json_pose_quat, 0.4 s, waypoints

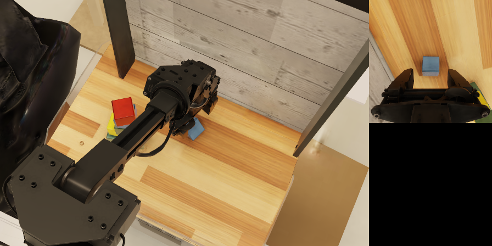R 335 -29 53, 1 0 -100, -94 33 -1, 48. Camera 78 -127 764, 32 14 -94, 41 -91 0
{"arm": {"position": [0.335, -0.029, 0.053], "rotation": [0.005, -0.578, 0.816, -0.005], "gripper": 0.048}}

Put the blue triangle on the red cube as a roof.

{"arm": {"position": [0.335, -0.024, 0.023], "rotation": [-0.001, -0.584, 0.812, 0.003], "gripper": 0.049}}
